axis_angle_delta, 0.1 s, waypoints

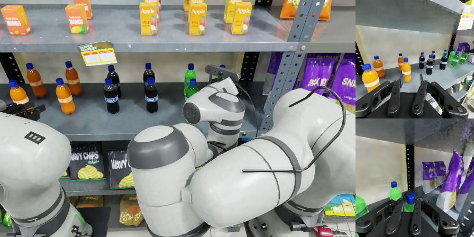R 532 -261 156, 80 -58 -17, -59 -81 -1, 26. L 386 458 156, 88 -45 -18, -46 -89 1, 50. Camera -328 13 690, 76 -5 -64, -5 -100 2

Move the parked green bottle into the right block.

right position: -0.1 0.0 -0.1; rotation: -0.38 -0.17 -0.91 0.6; gripper: 5.0
left position: 0.0 0.0 0.0; rotation: 0.84 -0.29 -0.47 0.6; gripper: 5.0
